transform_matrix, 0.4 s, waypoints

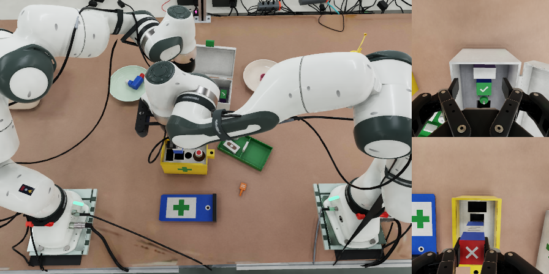R 182 100 210, 0 0 -100, 100 -5 0, 33. L 450 66 142, -2 -1 -100, 99 -15 -2, 74. Camera -231 7 1070, 44 -1 -90, -3 -100 0
right matrix: 0.054 0.999 -0.003 0.182 0.999 -0.054 0.005 0.100 0.005 -0.003 -1.000 0.210; gripper: 0.033
left matrix: 0.146 0.989 -0.017 0.450 0.989 -0.146 -0.009 0.066 -0.011 -0.015 -1.000 0.142; gripper: 0.074

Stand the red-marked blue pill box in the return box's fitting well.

right matrix: 0.058 0.998 -0.004 0.182 0.998 -0.058 0.002 0.100 0.002 -0.004 -1.000 0.210; gripper: 0.000
left matrix: 0.130 0.992 -0.001 0.457 0.992 -0.130 -0.011 0.065 -0.011 0.001 -1.000 0.144
